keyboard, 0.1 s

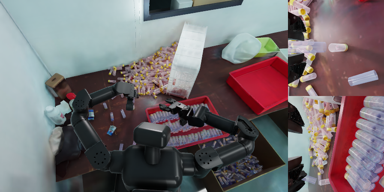R 151 1061 675, -51 54 66, -80 -1 -61, 46. L -86 1098 753, 2 90 43, -100 0 3, 26. Camera 1234, 0 82 57, 100 0 0

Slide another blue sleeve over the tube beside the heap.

L> f2 w2 i1 x11
